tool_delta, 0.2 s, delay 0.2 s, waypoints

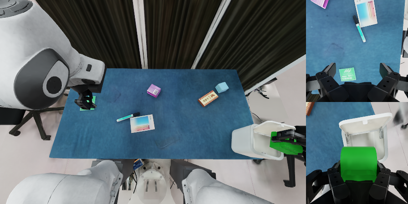R 490 472 20, 0 100 0, 90 0 -43, 60. L -227 447 202, -2 100 1, -7 0 -100, 85. Camera 750, 0 93 36, 100 0 0

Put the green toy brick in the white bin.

R512525555500500484460
